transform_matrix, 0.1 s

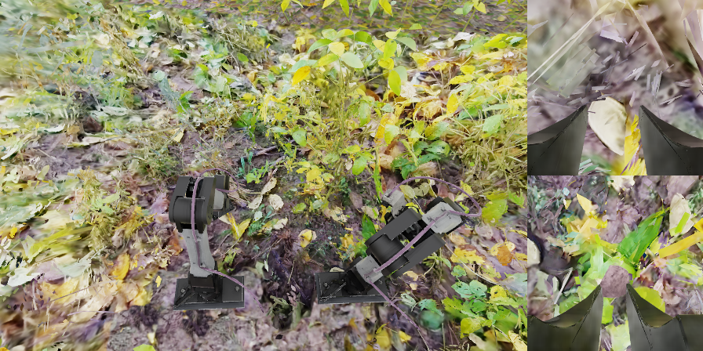R 164 -363 446, 47 43 -77, 67 -74 0, 19. L 325 226 285, 43 24 -87, 50 -86 1, 44. Camera -177 37 1361, 53 0 -85, -4 -100 -3
right matrix: 0.569 0.672 0.474 0.164 0.513 -0.740 0.434 -0.363 0.642 -0.004 -0.766 0.446; gripper: 0.019
left matrix: 0.749 0.504 0.430 0.325 0.445 -0.864 0.237 0.226 0.491 0.014 -0.871 0.285; gripper: 0.044

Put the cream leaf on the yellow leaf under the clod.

right matrix: 0.568 0.672 0.475 0.164 0.513 -0.740 0.434 -0.363 0.643 -0.003 -0.766 0.446; gripper: 0.017
left matrix: 0.775 0.495 0.392 0.311 0.432 -0.868 0.244 0.225 0.461 -0.020 -0.887 0.273; gripper: 0.038
